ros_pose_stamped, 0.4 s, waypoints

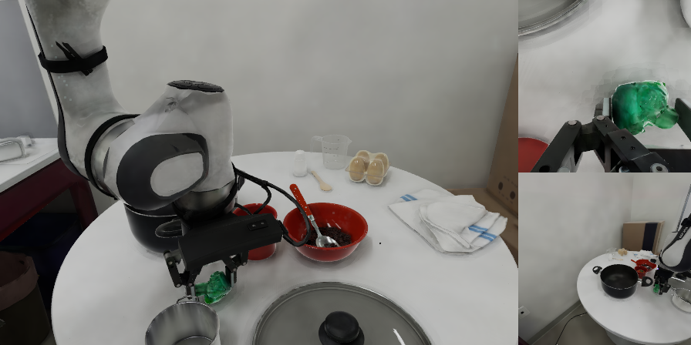R 454 -52 21, 0 8 -100, -83 56 4, 59. Camera 133 -361 429, 77 48 -42, 50 -86 -6
pose: {position: {x: 0.4535, y: -0.0520, z: 0.0209}, orientation: {x: -0.470, y: 0.882, z: 0.035, w: 0.018}}
gripper: {position: 0.0585}

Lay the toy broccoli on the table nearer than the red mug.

pose: {position: {x: 0.4538, y: -0.0521, z: 0.0209}, orientation: {x: -0.469, y: 0.882, z: 0.035, w: 0.018}}
gripper: {position: 0.0732}
